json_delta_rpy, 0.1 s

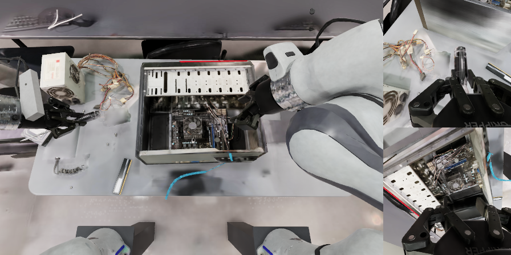R 396 -112 293, 15 34 -93, -92 39 0, 61. L 415 379 166, 24 -56 -80, -92 -40 1, 28. Camera 169 20 797, 33 -1 -94, 1 -100 1

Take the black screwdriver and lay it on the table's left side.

{"right": {"grip": 0.68}, "left": {"position": {"x": -0.6, "y": 6.9, "z": -12.6}, "rotation": {"roll": 0.0, "pitch": -0.3, "yaw": 0.4}, "grip": 0.00}}
